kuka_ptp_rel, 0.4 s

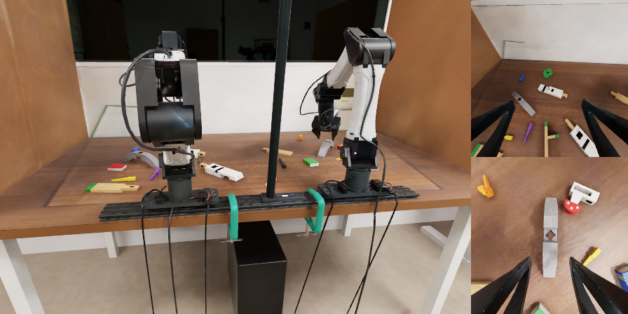R joints -6 97 57 -25 16 28, 375 -333 79, 38 -30 -87, -60 -80 1, 56. L joints 5 33 40 -31 0 0, 255 271 278, 91 9 -41, 10 -100 0, 99. Camera -597 174 378, 93 -11 -36, -12 -99 0

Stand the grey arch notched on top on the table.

R: PTP_REL {A1 -0.46, A2 2.37, A3 0.56, A4 1.58, A5 -0.07, A6 0.03}
R: GRIP(55.4)
